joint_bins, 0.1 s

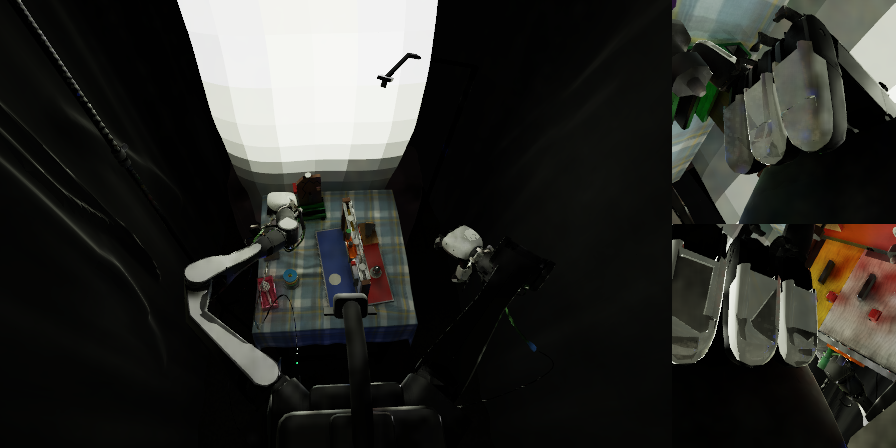R joints -95 -23 50 9 72 -40, 362 -324 124, -6 46 -89, -94 -33 -11, 86, tips 37 131 72, 41 19 87, 26 79 3, 39 82 -12, 57 74 -22. L joints 20 -77 78 78 49 -28, 555 171 57, 7 -24 -97, 97 24 1, 18, tips 24 -95 79, 24 -54 83, 19 -76 14, 35 -76 4, 52 -75 -7. Camera -126 46 1162, 52 -3 -85, -4 -100 1

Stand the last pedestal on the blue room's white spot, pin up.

128 128 128 128 128 128 242 128 128 128 128 128 128 128 128 128 128 128 128 128 128 128 130 128 118 131 137 124 0 128 128 128 128 128 128 128 128 128 128 128 128 128 128 128
